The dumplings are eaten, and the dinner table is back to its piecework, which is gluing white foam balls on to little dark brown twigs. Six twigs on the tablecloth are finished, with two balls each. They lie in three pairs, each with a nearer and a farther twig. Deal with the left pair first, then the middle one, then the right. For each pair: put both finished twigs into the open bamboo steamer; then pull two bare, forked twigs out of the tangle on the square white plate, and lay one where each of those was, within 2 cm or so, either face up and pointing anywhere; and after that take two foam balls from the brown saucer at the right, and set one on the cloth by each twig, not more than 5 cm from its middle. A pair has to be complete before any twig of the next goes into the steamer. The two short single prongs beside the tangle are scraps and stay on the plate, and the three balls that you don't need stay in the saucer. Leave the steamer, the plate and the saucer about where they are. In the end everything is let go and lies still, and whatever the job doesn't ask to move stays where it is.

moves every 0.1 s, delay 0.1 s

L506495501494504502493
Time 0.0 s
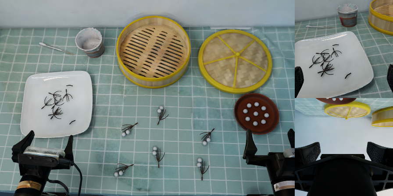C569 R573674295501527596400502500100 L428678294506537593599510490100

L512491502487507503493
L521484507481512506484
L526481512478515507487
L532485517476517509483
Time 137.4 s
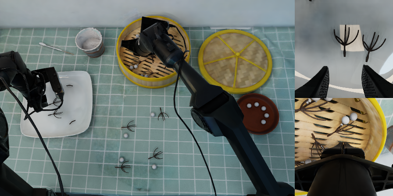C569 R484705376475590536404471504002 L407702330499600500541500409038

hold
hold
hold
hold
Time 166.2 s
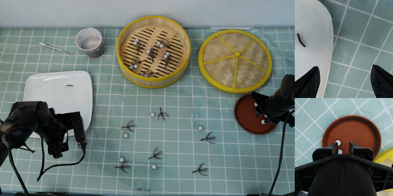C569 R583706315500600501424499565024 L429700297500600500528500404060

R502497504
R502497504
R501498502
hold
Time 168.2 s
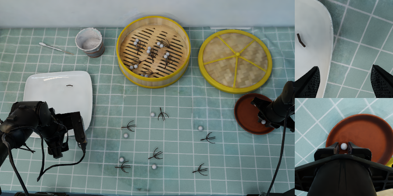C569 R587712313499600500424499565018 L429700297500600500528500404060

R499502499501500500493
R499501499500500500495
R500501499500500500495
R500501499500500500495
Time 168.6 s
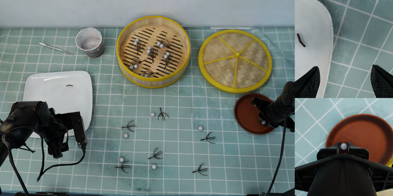C569 R587713313499600501424499565013 L429700297500600500528500404060

R500501499500500500506
R499492499
R499483499
R495475496
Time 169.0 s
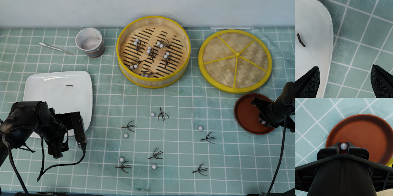C569 R587712313500600501424499565013 L429700297500600500528500404060

R490469494
R492476496
R495484500
R498491502
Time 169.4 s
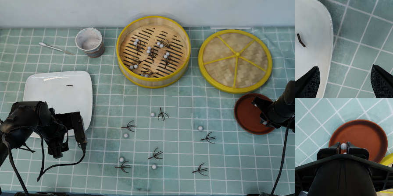C569 R585706311500600501424499564013 L429700297500600500528500404060

R499492503
R499492504
R499493504
R499494503
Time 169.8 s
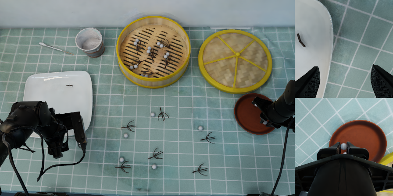C569 R585705311500600501424499565013 L429700297500600500528500404060

R499497502
R500498501
hold
hold
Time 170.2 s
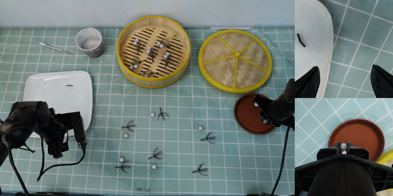C569 R585704312500600501424499565013 L429700297500600500528500404060

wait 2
R493500496
R486500492
R473501484
R463503478
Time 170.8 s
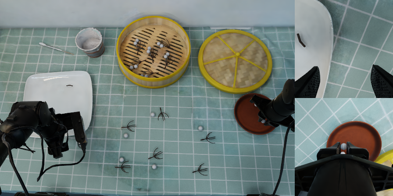C569 R582703311500600502424499565013 L429700297500600500528500404060

R452503472
R445503468
R441503467
R440503466500502501500
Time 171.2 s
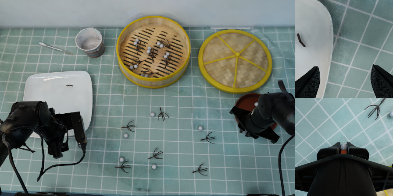C569 R565703301500600500423500564013 L429700297500600500528500404060

R440502466
R440502466
R441506467
R443509467
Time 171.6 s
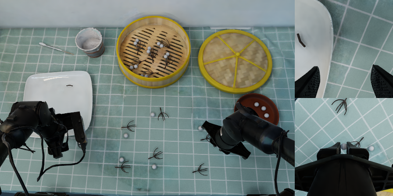C569 R544703290500600500423500564013 L429700297500600500528500404060

R453518475
R463526481
R479527491
R490524497
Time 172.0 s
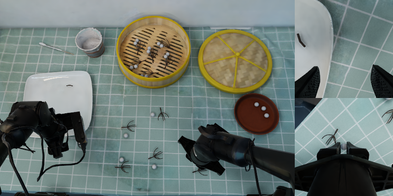C569 R529708281500600500424500565013 L429700297500600500528500404060

R498516501
R502511500
R504508499499499499514
R505507498499499499511
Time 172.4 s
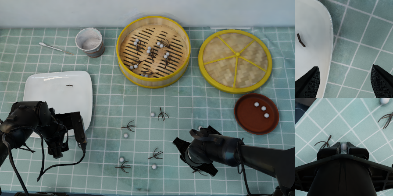C569 R526712282498600502425497566015 L429700297500600500528500404060

R505506498499499498505
R505506498
R503505498
R502503499
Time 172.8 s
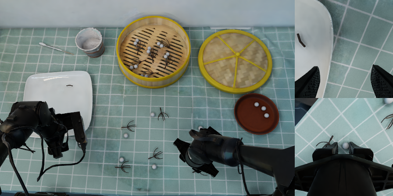C569 R527713281499600501425499566024 L429700297500600500528500404060

R501501500
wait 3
R500494500
R500488500
R501480501
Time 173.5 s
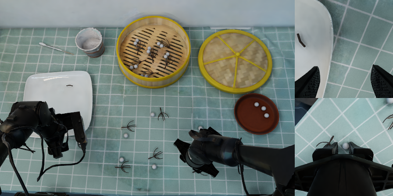C569 R527713281500600500425500566024 L429700297500600500528500404060

R501474502
R518473506501500501509
R534475510500500501509
R554482514500500500516
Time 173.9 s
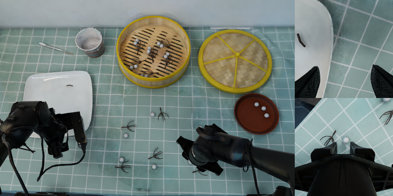C569 R530706283499600501424498565029 L429700297500600500528500404060

R566488514499500499512
R572491514499500499517
R573492514499499499512
R572493515500499500511
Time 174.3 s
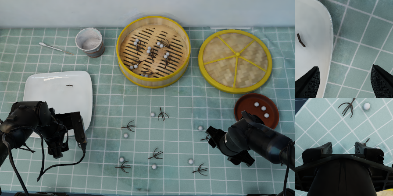C569 R552703288500600501425499566051 L429700297500600500528500404060

R572493515500498500507
R567494514
R561493514
R549494513
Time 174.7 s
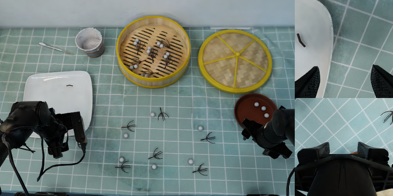C569 R576701293500600501425499566060 L429700297500600500528500404060

R539495511
R521496507
R509497504
R502497502
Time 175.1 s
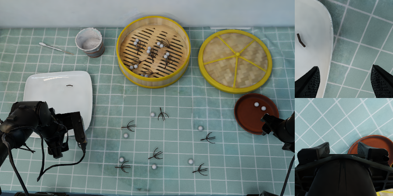C569 R588701296500600501424499565060 L429700297500600500528500404060

R500497501
R500497502
R500497502
R500498502
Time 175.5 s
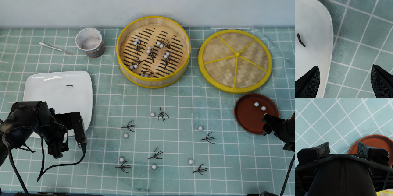C569 R588700296500600501424499565060 L429700297500600500528500404060

hold
hold
hold
hold
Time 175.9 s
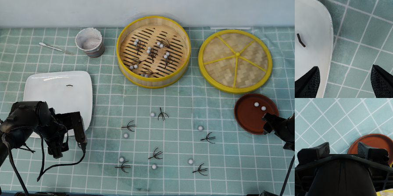C569 R588700297499600501424499565060 L429700297500600500528500404060

hold
hold
hold
hold
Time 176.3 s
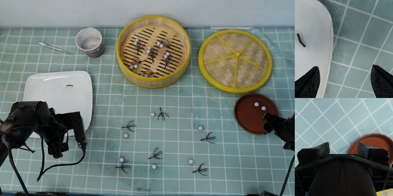C569 R588700297499600501424499565060 L429700297500600500528500404060

hold
hold
hold
hold
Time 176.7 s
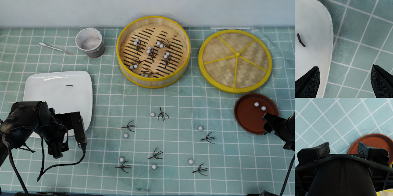C569 R588700297499600501424499565060 L429700297500600500528500404060

hold
hold
